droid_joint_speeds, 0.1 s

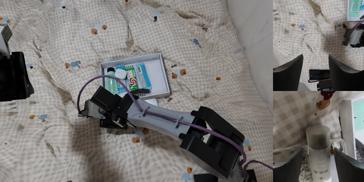R joints 54 119 81 -30 -1 -27, 269 85 28, 20 29 -93, 97 -19 15, 56. L joints 12 86 113 -88 6 11, 278 305 341, 49 0 -87, -1 -100 -1, 47. Camera 67 27 810, 36 -2 -93, -9 -100 -2

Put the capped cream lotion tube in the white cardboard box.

[0.00, 0.01, -0.03, 0.03, 0.00, 0.00, 0.37, 0.00, 0.00, 0.00, 0.00, 0.00, 0.00, 0.47]
